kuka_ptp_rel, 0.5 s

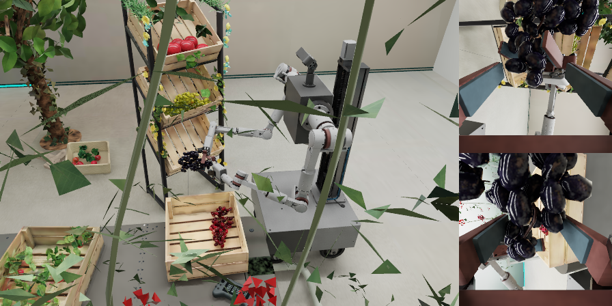R joints 123 -106 -72 -67 47 86 2, 569 25 239, 25 91 -33, 0 -34 -94, 65. L joints -92 -95 107 -110 -59 62 -32, 536 33 260, 37 -91 -19, 6 -18 98, 76. Camera 582 1624 1419, -8 -82 -56, -99 10 0

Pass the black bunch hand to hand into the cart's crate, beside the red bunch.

R: GRIP(25.1)
L: PTP_REL {A1 -0.20, A2 0.34, A3 0.59, A4 0.04, A5 0.12, A6 -0.48, A7 -0.71}
L: GRIP(37.2)
